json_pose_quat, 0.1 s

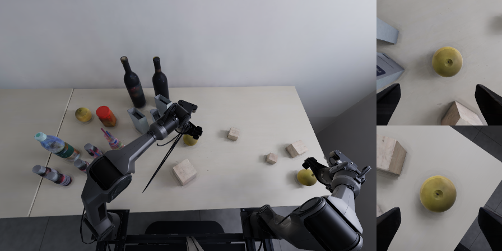R 163 -546 131, 19 -29 -94, -81 -59 1, 99. L 356 5 172, 26 -10 -96, -40 -92 -1, 99. Camera -3 9 861, 48 -3 -88, -1 -100 2
{"right": {"position": [0.163, -0.546, 0.131], "rotation": [0.085, 0.878, -0.446, 0.153], "gripper": 0.099}, "left": {"position": [0.356, 0.005, 0.172], "rotation": [0.022, 0.969, -0.202, 0.138], "gripper": 0.099}}

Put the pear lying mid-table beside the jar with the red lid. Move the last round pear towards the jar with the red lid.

{"right": {"position": [0.164, -0.546, 0.126], "rotation": [0.080, 0.878, -0.447, 0.151], "gripper": 0.100}, "left": {"position": [0.366, -0.022, 0.132], "rotation": [0.021, 0.966, -0.229, 0.121]}}
